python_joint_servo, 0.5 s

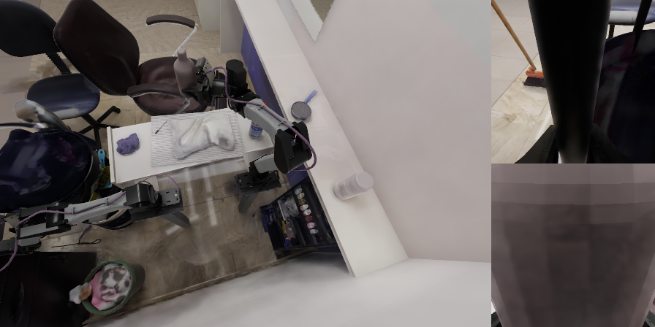R joints 17 70 49 13 -49 -5, 309 -1 347, 40 91 -8, 92 -40 -1, 65. L joints 94 182 131 -1 68 52, 124 806 -118, 92 28 -29, 28 -96 -2, 19. Camera -249 3 899, 35 -21 -91, -26 -96 12
right.servo_j([0.302, 1.223, 0.864, 0.231, -0.851, -0.091])
right.gripper.move(0.065)
left.servo_j([1.632, 3.174, 2.281, -0.015, 1.194, 0.901])
left.gripper.move(0.019)

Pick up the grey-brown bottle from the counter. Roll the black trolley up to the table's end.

right.gripper.move(0.056)
left.servo_j([1.605, 3.179, 2.271, -0.083, 1.294, 0.953])
left.gripper.move(0.070)
